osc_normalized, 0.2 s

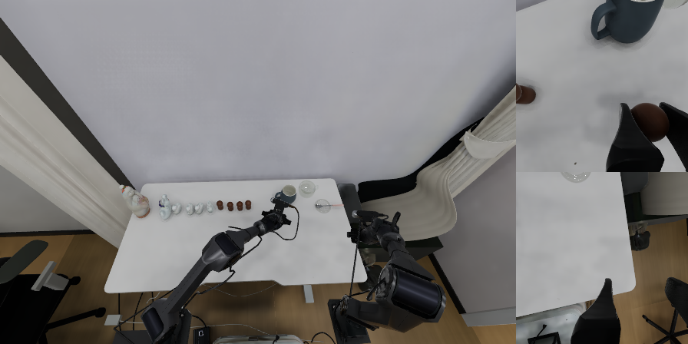R 250 -430 232, 24 -14 -96, -17 -98 10, 61. L 437 -119 88, 53 -22 -82, -41 -91 -2, 35. Camera -54 11 1057, 63 -3 -78, -5 -100 1

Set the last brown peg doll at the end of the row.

[0.000, 0.000, 0.000, 0.000, 0.000, 0.000, -0.23, 0.116, 0.101, -0.012, -0.011, -0.020, 0.109, 1.00]
